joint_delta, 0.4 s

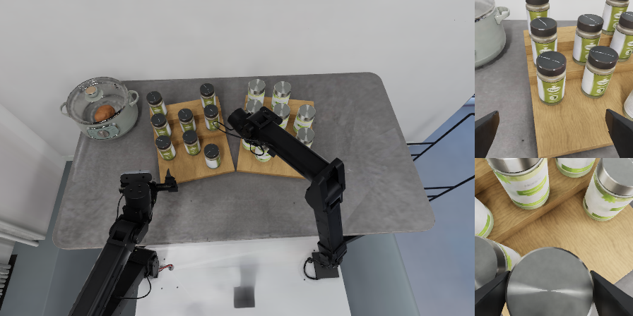R joints 38 117 110 -74 33 80, 394 -119 156, 40 -37 -84, -71 -71 -3, 65. L joints -17 36 29 -18 -15 -8, 271 262 189, 89 -1 -45, -1 -100 1, 88. Camera -97 15 976, 46 -3 -89, -6 -100 0

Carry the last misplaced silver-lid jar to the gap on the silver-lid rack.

R422553566460510524459 L500500500500500500501
